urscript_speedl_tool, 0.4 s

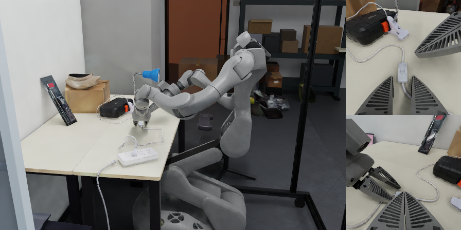R -155 726 2039, -78 57 -27, -33 0 94, 0. L -191 782 1989, -10 71 70, 99 0 14, 47. Camera 803, 0 34 94, 100 0 0

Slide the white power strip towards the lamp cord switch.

speedl(in_tool([0.000, 0.000, 0.000, 0.00, 0.00, 0.00]), a=5) # right
rq_move(255) # right
speedl(in_tool([0.005, 0.004, -0.081, 0.02, 0.00, -0.02]), a=5) # left
rq_move(151) # left
